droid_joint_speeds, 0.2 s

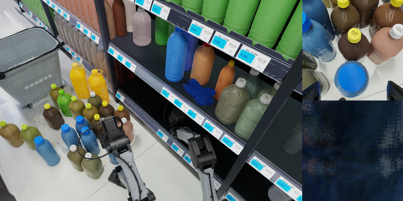R joints 43 129 89 54 76 -10, 494 12 242, 84 -54 6, -54 -84 -4, 75. L joints 53 35 69 -81 1 1, 87 339 287, 43 53 -73, 78 -63 0, 72. Camera -344 -78 1197, 59 28 -75, 42 -91 0

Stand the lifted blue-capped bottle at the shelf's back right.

[0.00, 0.01, 0.01, 0.03, 0.02, -0.03, 0.64, -0.07, -0.01, -0.01, 0.00, -0.04, -0.04, 0.26]
